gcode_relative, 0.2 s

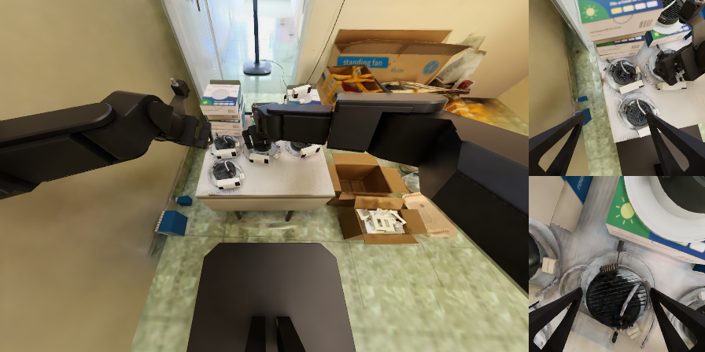R 631 36 21, 27 11 -96, 37 -93 0, 98. L 531 227 150, 49 -10 -87, -21 -98 -1, 93. Base. Camera 221 27 463, 51 0 -86, 0 -100 0

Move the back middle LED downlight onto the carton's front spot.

T1 G91 G1 X0.4 Y-0.3 Z-0.2 A0.0 B0.0 C-0.1 S93.1
T2 G91 G1 X0.0 Y0.0 Z0.0 A0.0 B0.0 C0.0 S94.8
